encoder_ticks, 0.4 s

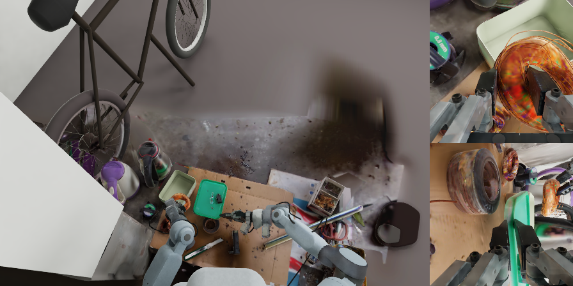R joints -29 49 -44 70 -67 39 27, 405 5 73, 10 95 -31, 8 30 95, 8. L joints 71 -71 -10 -116 -62 29 -73, 444 243 125, 60 29 -74, 51 -86 8, 28. Camera 65 15 1439, 48 2 -88, 3 -100 -1
1713,2607,1542,2850,1286,2496,2357,8,2852,1235,1936,726,1345,2374,1221,28

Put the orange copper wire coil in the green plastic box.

1714,2607,1542,2850,1286,2496,2357,0,2721,1246,1936,906,1324,2296,1356,0
